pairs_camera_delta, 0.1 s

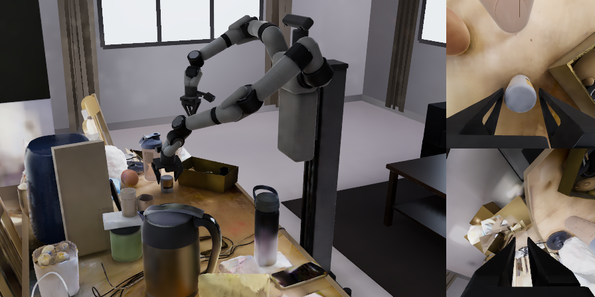R -141 -149 2254, 0 94 33, -36 31 -88, 21. L -221 124 1983, -9 83 55, 92 -14 36, 66. Camera 845, 0 -94 -34

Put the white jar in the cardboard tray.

R: position x=+0 y=+0 z=+0 rotation rx=+0.0 ry=+0.0 rz=-0.1 grip=-1 | L: position x=-2 y=+5 z=+2 rotation rx=-0.3 ry=-0.3 rz=+0.5 grip=-2
